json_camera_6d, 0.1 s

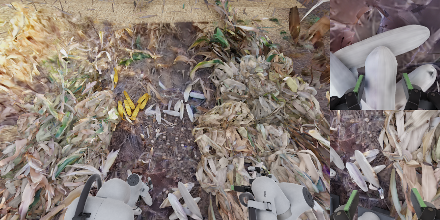R 417 443 870, -36 34 87, 93 19 31, 91. L -203 615 1138, -7 63 77, 38 73 -56, 70. Camera 1547, 0 -61 -79
{"right": {"position": [0.417, 0.443, 0.870], "rotation": [0.057, -0.921, 0.384, 0.932, 0.188, 0.311], "gripper": 0.091}, "left": {"position": [-0.203, 0.615, 1.138], "rotation": [0.923, -0.257, 0.288, 0.380, 0.733, -0.563], "gripper": 0.070}}

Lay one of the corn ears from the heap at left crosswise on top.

{"right": {"position": [0.417, 0.443, 0.870], "rotation": [0.056, -0.922, 0.384, 0.932, 0.187, 0.312], "gripper": 0.090}, "left": {"position": [-0.202, 0.619, 1.154], "rotation": [0.920, -0.265, 0.290, 0.388, 0.726, -0.568], "gripper": 0.071}}
